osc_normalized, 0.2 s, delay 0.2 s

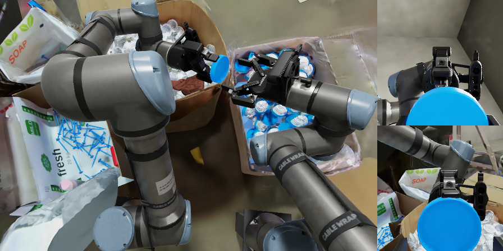R 435 -47 754, 43 83 -35, 89 -46 0, 88. L 452 -20 746, -43 -84 35, 16 31 94, 78. Camera 107 8 1310, 29 8 -95, 10 -99 -5

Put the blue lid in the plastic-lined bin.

[0.012, 0.028, -0.010, 0.000, 0.000, 0.000, -1.00, 0.000, 0.000, 0.000, 0.000, 0.000, 0.000, -0.36]
